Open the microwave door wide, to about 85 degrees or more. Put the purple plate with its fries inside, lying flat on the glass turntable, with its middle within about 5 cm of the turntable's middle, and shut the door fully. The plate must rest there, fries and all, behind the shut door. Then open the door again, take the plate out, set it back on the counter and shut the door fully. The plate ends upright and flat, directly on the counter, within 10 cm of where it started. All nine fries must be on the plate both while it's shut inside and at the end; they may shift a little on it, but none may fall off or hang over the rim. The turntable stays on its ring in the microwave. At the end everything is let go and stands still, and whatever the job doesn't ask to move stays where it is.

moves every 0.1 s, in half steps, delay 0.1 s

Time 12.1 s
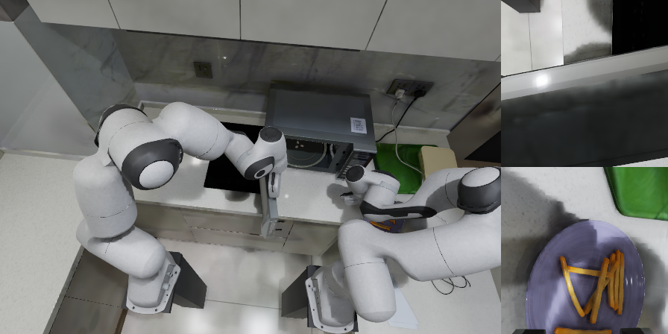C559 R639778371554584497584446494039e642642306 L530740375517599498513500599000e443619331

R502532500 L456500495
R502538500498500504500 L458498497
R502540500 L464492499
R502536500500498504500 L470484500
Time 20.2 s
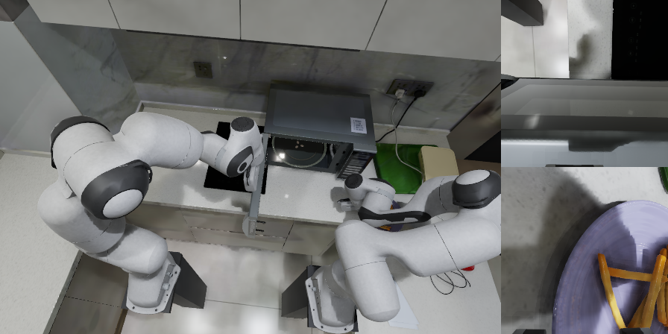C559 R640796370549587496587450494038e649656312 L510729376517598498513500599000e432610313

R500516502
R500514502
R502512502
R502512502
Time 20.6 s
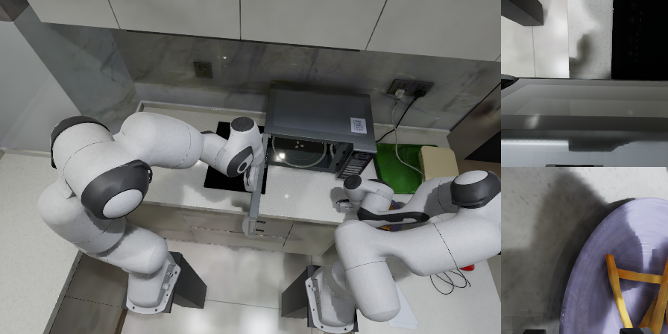C559 R640798370549587496587450494038e650658312 L510729376517598498513500599000e432610313

R500512502
R500508502
R500508502
R502508502
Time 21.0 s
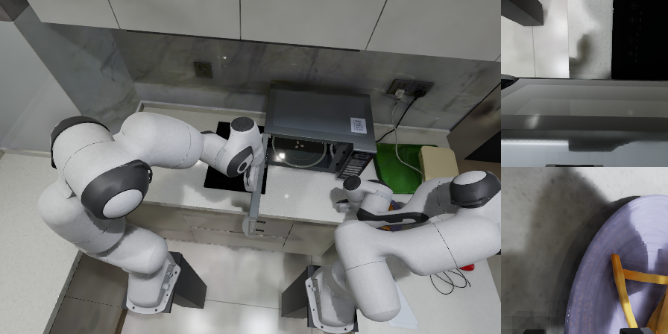C559 R640800370549587496587450494038e650660313 L510729376517598498513500599000e432610313

R500510502
R500510502
R500510502
R502510502
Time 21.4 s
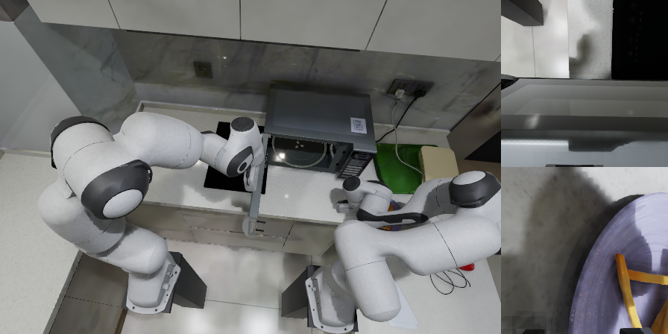C559 R640801370549587496587450494038e650661313 L510729376517598498513500599000e432610313

R502510502
R500508502
R500508502
R500510502
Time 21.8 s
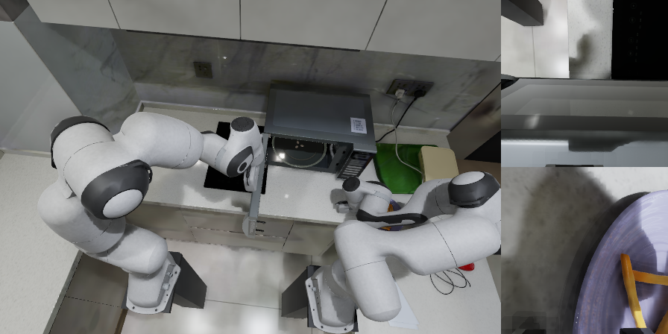C559 R640802370549587496587450494038e651662314 L510729376517598498513500599000e432610313

R500510502
R500510502e499506508
R500500500
hold
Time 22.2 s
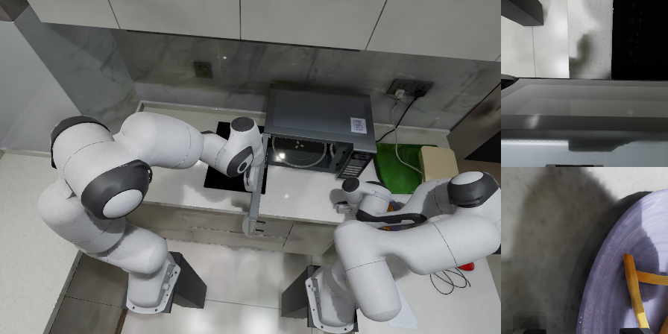C559 R640803370550587496586450494038e651662314 L510729376517598498513500599000e432610313

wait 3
R504500496
R507498491
R511500489
R509502491
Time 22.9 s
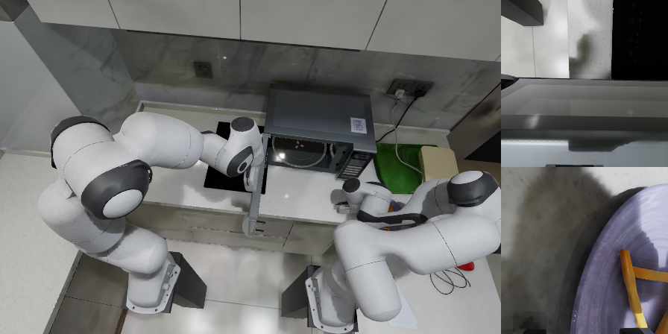C559 R641803369550587495586450494038e650662314 L510729376517598498513500599000e432610313

R508504495500498500495
R508506499500498500495
R504506500500500500491
R498506502502500500495
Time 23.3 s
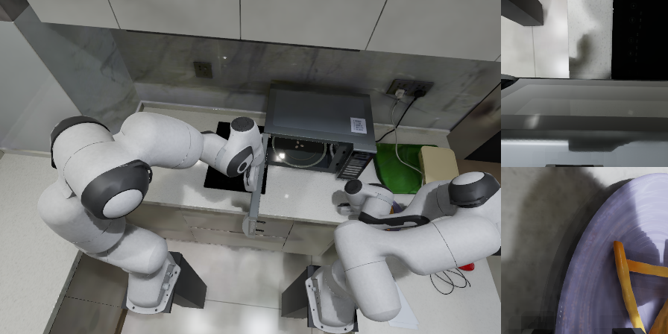C559 R642804368550587496586450494030e651662313 L510729376517598498513500599000e432610313

R494508502500500500490
R494506502500498500494
R496504502500500500490
R498504502500500498494
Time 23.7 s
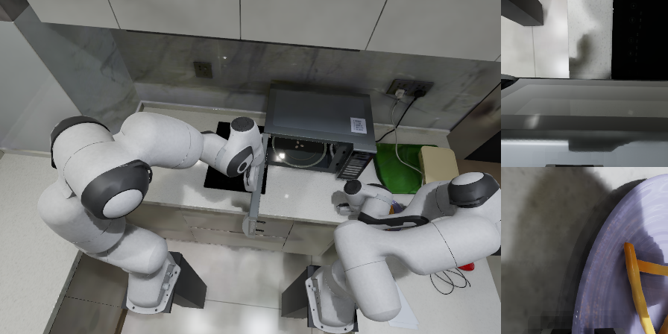C559 R641804368549587496587451494012e651663313 L510729376517598498513500599000e432610313

R498502502500500498495
R496500502500500500495
R500492500499500492495
R504484500499500484495
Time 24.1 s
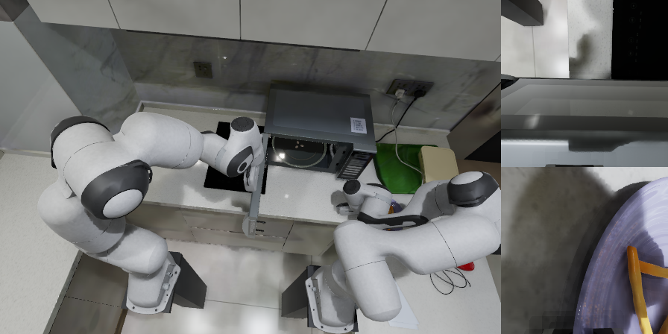C559 R641804368551586496586449494010e650662314 L510729376517598498513500599000e432610313

R504476500498500476505
R502474502500500474500
R504474500500500474505
R502476500498498474500
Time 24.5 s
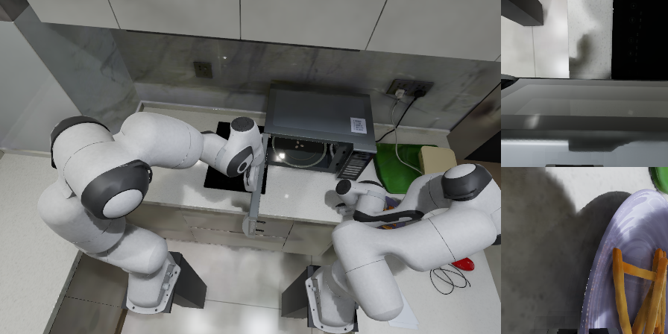C559 R643799368564576495576435494005e647659319 L510729376517598498513500599000e432610313

R502478500498500474505e473490538
R500480500498500474500
R498474500498500474500
R496468500498500474500
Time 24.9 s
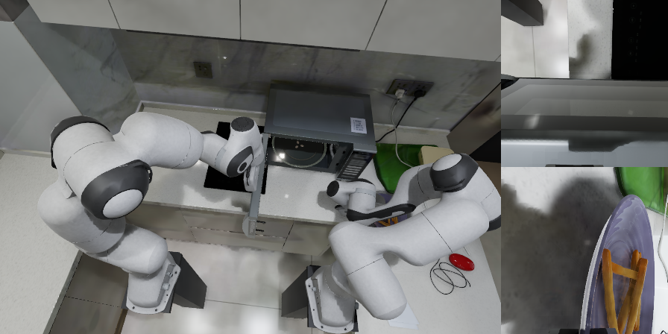C559 R643795368577563494563422496004e642657326 L510729376517598498513500599000e432610313

R496458500499500482500
R494450504499500488500
R498466502
R500488500
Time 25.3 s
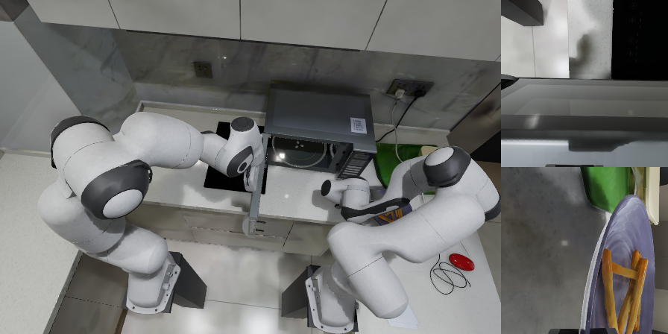C559 R642786369584553494553415496004e638654329 L510729376517598498513500599000e432610313

R500504498
hold
hold
hold
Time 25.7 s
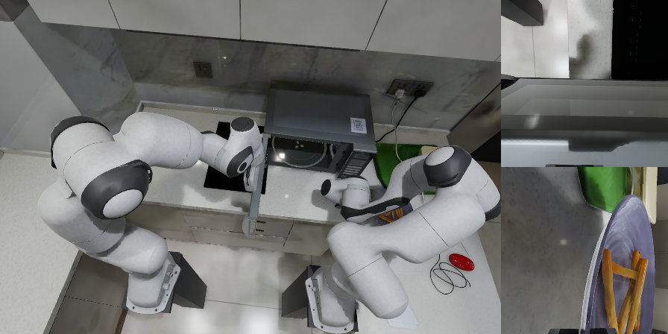C559 R642786368584553493553415496004e637653329 L510729376517598498513500599000e432610313

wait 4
R480498499500492500500 L484500503501500508500
R462494497500484500500 L468498506503500516500
R439488493502476500500 L457498509504500524500
R435482493502474500500 L459500509504500524500
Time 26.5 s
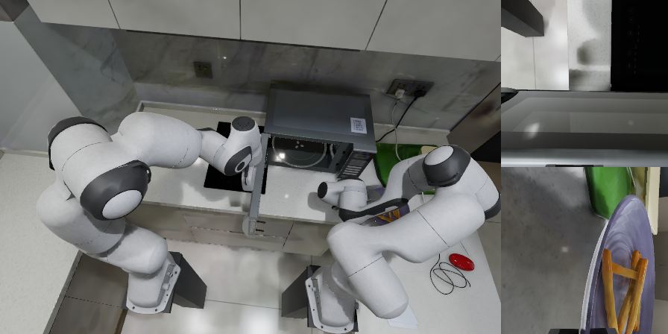C559 R637786369584553500553416501004e636653330 L505729377510599499513500599000e432610312

R433482493502472500500 L465508509504500528500
R435486493500472498500 L469510510504498532500
R435490495500470498500e460480527 L484518507504498528500
R434490499502470500500e456480527 L494526506503500520500
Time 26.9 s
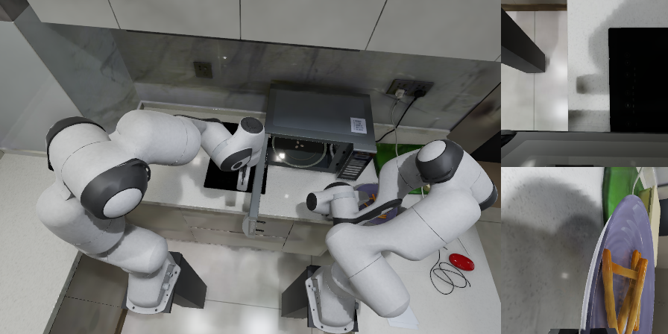C559 R622783368583553518552415513004e631649333 L498730378490599501513500599000e432610313

R434490503502470500500 L498528502503500512500
R434494503500470500500 L498524502501500508500
R436496505500466500500 L500518504500500506500
R434498505500464500500 L500520502500498506500
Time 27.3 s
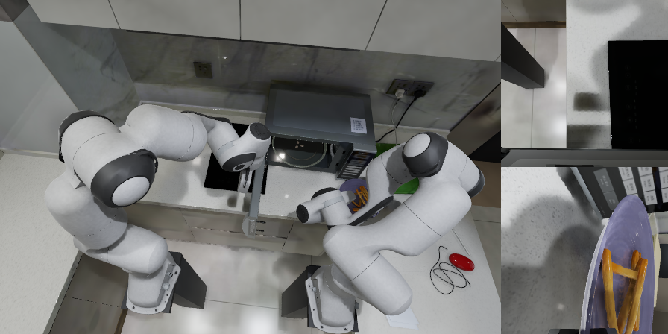C559 R607781369576553538547415524004e623647339 L497736378482598502513500599000e434612319

R434498503502464500500 L500520502502498506500
R434498505502464500500e452490526 L500518502502500506500
R432500507500464500500e448490526 L500510504
R434498509500464500500 L500504504
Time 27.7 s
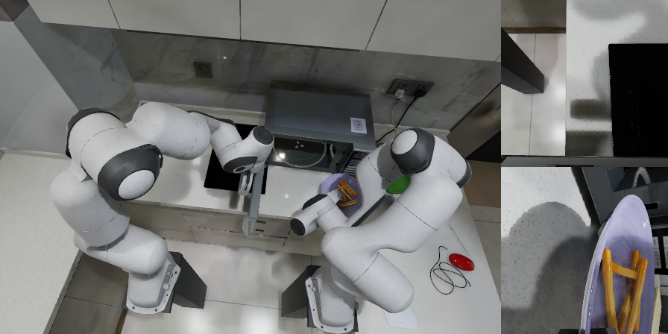C559 R592781370562553557539415536004e617647343 L497739378478598503513500599000e435613322

R437498511500468500500
R441502510500472500500
R442502524500474500500
R441502537498476500500e461494515
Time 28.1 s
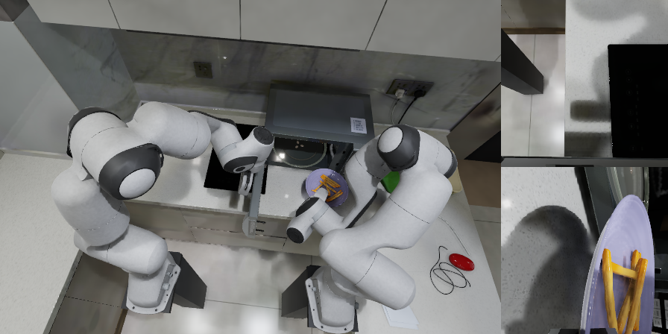C559 R578780373547553571529415544004e609647347 L497739378478597503513500599000e435613323

R451502548498482500500e463490509
R456500551500482500500
R462502555500484500500
R468504557498486500500
